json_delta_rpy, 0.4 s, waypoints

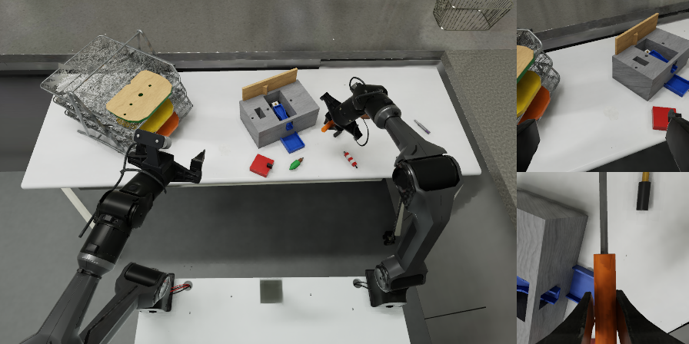R 443 -193 133, 34 20 -92, -67 -63 -39, 15. L 252 207 291, 84 -27 -46, -32 -95 -3, 100. Camera -141 47 895, 49 -2 -87, -3 -100 1

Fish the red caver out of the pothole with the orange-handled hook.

{"right": {"position": {"x": -23.6, "y": 2.0, "z": -55.0}, "rotation": {"roll": -17.3, "pitch": 3.2, "yaw": 20.5}, "grip": 0.00}, "left": {"position": {"x": 0.0, "y": 0.0, "z": -0.1}, "rotation": {"roll": 0.1, "pitch": 0.0, "yaw": 0.0}}}
